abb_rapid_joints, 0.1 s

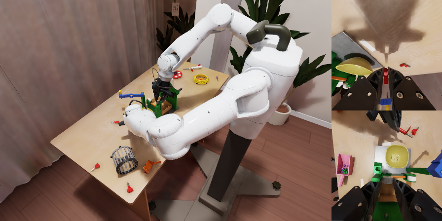R joints 21 -92 -53 -77 100 28 20, 465 65 115, 13 24 -96, 98 -16 9, 25. L joints 24 -29 7 -84 103 -20 6, 534 244 62, 55 -36 -75, 52 85 -3, 10. Camera -54 745 856, 41 -59 -69, -82 -57 0
T_ROB_R: MoveAbsJ [20.7,-92.0,-52.7,-76.7,99.7,28.3,20.0], vmax, fine, tool0;
T_ROB_R: g_MoveTo 24.7;
T_ROB_L: MoveAbsJ [23.6,-29.4,7.3,-84.2,102.8,-19.5,5.6], vmax, fine, tool0;
T_ROB_L: g_MoveTo 10.3;

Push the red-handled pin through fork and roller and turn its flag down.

T_ROB_R: g_MoveTo 0.0;
T_ROB_L: MoveAbsJ [22.5,-29.8,7.8,-80.6,110.4,-17.3,17.0], vmax, fine, tool0;
T_ROB_L: g_MoveTo 0.0;
